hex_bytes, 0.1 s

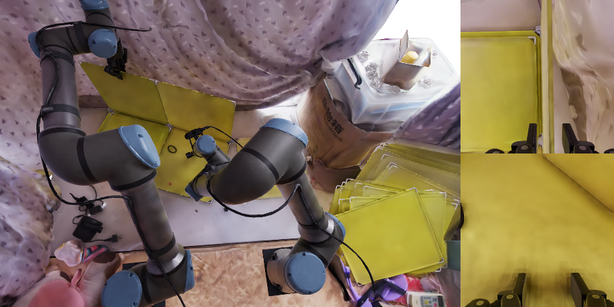R -113 1071 503, -19 92 35, 88 0 48, 46. L -422 751 707, -12 99 3, 27 0 96, 27. Camera 1098, 5 91 42, 100 -5 0

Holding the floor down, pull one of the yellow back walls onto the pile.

7FE8008078008008007917FF8007F6800800800E29
